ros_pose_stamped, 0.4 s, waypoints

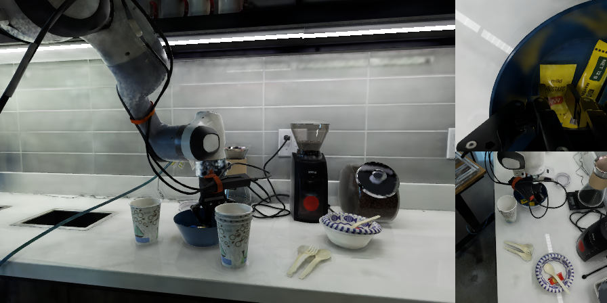R 603 246 18, 5 -1 -100, -99 12 -5, 26. Camera 250 -418 325, 51 85 -9, 86 -52 -1
pose: {position: {x: 0.6032, y: 0.2463, z: 0.0181}, orientation: {x: -0.665, y: 0.747, z: -0.018, w: 0.016}}
gripper: {position: 0.0263}

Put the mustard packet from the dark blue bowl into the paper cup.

pose: {position: {x: 0.6022, y: 0.2452, z: 0.0161}, orientation: {x: -0.664, y: 0.747, z: -0.022, w: 0.018}}
gripper: {position: 0.0000}
